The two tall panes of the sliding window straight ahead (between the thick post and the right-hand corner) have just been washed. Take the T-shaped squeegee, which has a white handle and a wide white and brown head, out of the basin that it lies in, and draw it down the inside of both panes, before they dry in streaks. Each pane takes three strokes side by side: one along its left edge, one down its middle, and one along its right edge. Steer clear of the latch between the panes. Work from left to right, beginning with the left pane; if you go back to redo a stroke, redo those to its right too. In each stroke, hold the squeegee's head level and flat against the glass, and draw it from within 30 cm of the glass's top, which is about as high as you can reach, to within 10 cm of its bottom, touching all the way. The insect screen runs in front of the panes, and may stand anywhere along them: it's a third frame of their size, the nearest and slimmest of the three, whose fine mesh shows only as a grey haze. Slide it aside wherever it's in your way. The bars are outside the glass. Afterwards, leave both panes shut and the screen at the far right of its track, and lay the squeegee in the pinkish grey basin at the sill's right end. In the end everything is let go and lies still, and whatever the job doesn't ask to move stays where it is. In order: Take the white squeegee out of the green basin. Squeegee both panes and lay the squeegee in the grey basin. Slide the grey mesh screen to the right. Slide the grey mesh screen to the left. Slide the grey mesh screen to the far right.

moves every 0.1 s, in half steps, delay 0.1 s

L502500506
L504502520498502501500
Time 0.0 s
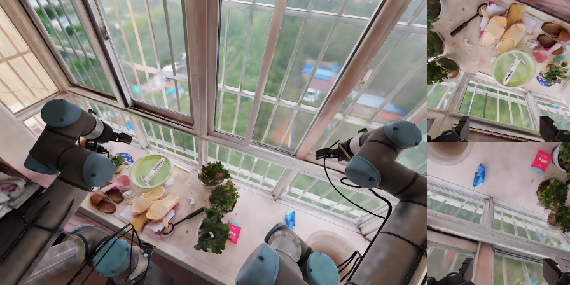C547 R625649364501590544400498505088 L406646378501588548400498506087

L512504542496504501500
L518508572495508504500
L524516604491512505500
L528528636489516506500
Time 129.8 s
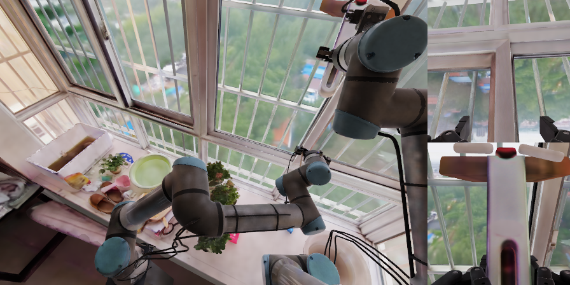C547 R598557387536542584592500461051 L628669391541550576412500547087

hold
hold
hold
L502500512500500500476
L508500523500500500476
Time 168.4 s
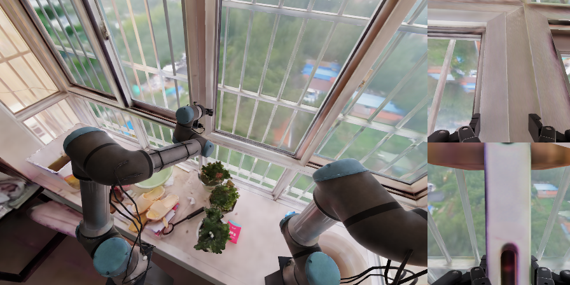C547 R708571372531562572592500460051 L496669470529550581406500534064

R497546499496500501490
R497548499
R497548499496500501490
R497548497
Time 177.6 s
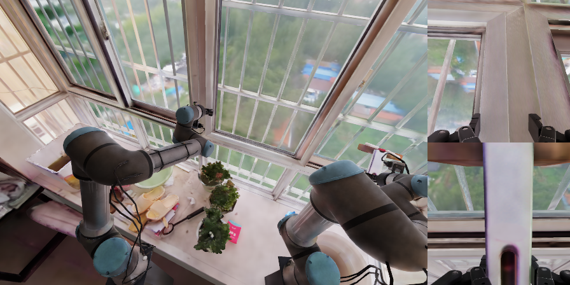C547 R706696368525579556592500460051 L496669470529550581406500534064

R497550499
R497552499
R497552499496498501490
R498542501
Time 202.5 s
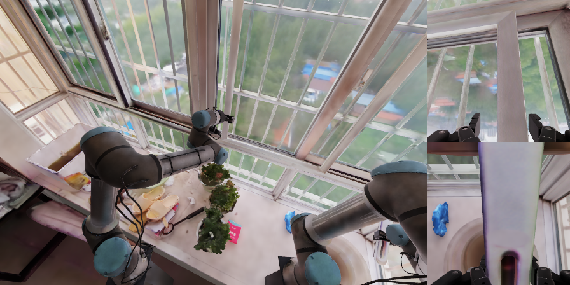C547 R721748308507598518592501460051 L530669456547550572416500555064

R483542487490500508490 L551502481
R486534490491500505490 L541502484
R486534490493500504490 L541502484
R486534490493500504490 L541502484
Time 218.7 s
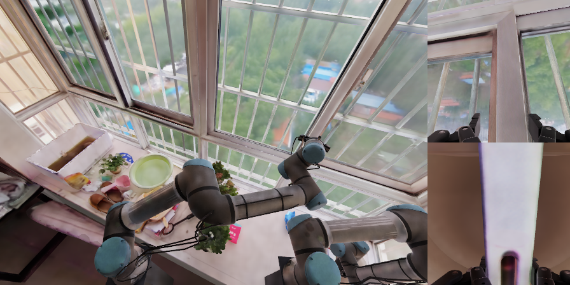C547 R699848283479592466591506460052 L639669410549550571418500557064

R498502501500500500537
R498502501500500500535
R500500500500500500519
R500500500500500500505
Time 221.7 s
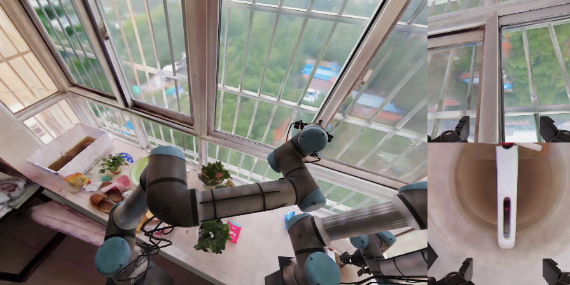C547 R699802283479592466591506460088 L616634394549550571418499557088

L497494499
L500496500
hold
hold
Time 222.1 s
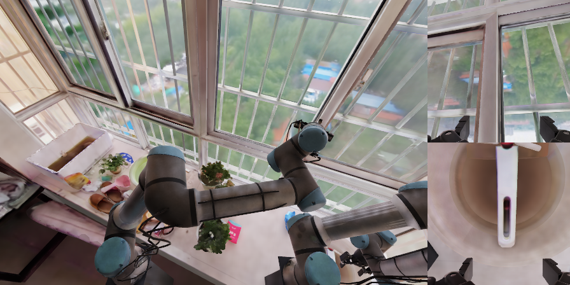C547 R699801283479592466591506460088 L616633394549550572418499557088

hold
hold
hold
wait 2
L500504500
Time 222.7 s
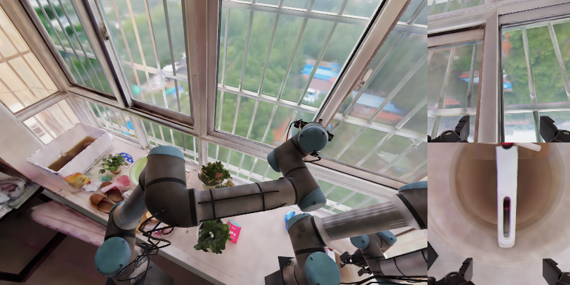C547 R699801283479592466591506460088 L616633394549550572418499557088

hold
hold
hold
hold
hold
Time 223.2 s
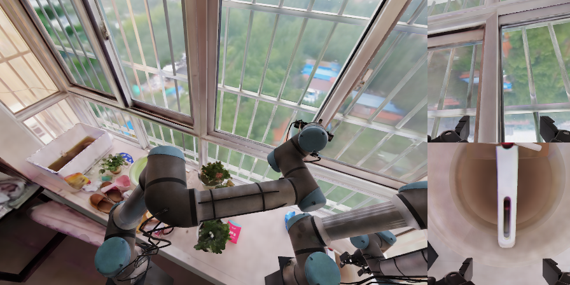C547 R699801283479592466591506460088 L616633394549550572418499557088

done
